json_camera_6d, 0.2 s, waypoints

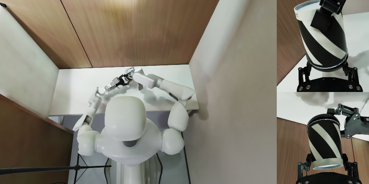R -81 -160 1221, -37 -16 91, -83 49 -25, 68. L -107 -122 1318, 80 -47 37, 53 84 -10, 68. Camera 1230, 0 -45 -89
{"right": {"position": [-0.081, -0.160, 1.221], "rotation": [0.408, 0.855, 0.319, -0.834, 0.491, -0.251], "gripper": 0.068}, "left": {"position": [-0.107, -0.122, 1.318], "rotation": [0.263, -0.275, -0.925, 0.534, 0.840, -0.098], "gripper": 0.068}}

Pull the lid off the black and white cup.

{"right": {"position": [-0.078, -0.166, 1.219], "rotation": [0.400, 0.857, 0.324, -0.840, 0.485, -0.245], "gripper": 0.064}, "left": {"position": [-0.105, -0.116, 1.328], "rotation": [0.303, -0.218, -0.928, 0.513, 0.858, -0.034], "gripper": 0.029}}
